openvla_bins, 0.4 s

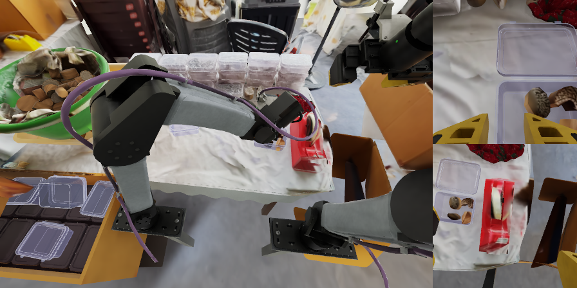R 318 -138 377, 11 17 98, 99 5 -12, 93. L 151 -66 591, 21 -21 96, 97 16 -18, 23. Camera 550, -6 -58 -82

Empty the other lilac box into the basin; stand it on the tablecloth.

128 128 128 128 128 128 255 129 134 156 128 128 129 67
